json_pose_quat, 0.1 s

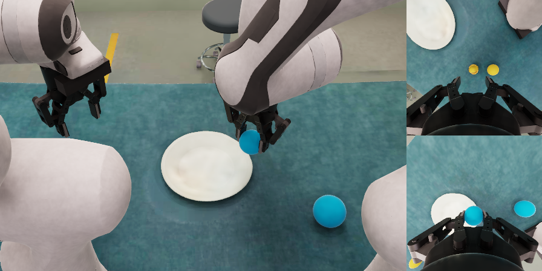R 304 -44 106, 0 0 -100, -58 -81 0, 41. L 309 298 140, -4 -1 -100, -76 65 3, 64. Camera -253 34 705, 68 2 -73, 4 -100 0
{"right": {"position": [0.304, -0.044, 0.106], "rotation": [0.001, -0.952, 0.305, 0.001], "gripper": 0.041}, "left": {"position": [0.309, 0.298, 0.140], "rotation": [0.019, 0.417, -0.909, -0.005], "gripper": 0.064}}

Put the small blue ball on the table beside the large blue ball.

{"right": {"position": [0.302, -0.053, 0.106], "gripper": 0.001}, "left": {"rotation": [0.018, 0.418, -0.908, -0.005], "gripper": 0.065}}
